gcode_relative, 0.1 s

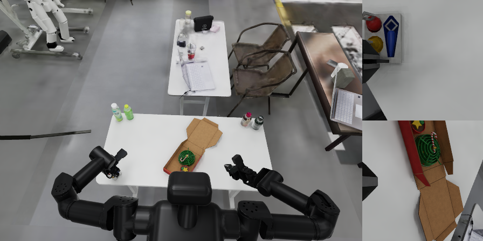R 361 -255 157, 54 45 -71, 64 -77 0, 0. L 319 447 50, 0 1 -100, -53 -85 -1, 6. Camera -103 28 1376, 55 1 -84, 3 -100 1

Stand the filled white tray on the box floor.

T2 G91 G1 X0.0 Y0.0 Z0.0 A0.0 B0.2 C0.1 S0.0
